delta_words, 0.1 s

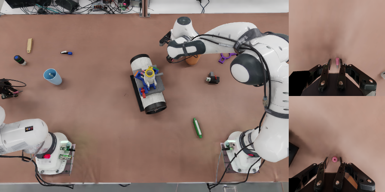R 189 1021 656, -1 100 0, 65 1 76, 43. L -833 1019 407, 11 99 4, -38 1 93, 32. Camera 1038, 0 94 35, 100 0 0

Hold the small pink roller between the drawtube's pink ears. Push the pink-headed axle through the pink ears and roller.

R down 1 away 2 cw 1 close 1 L left 5 away 4 tipaway 0 open 1
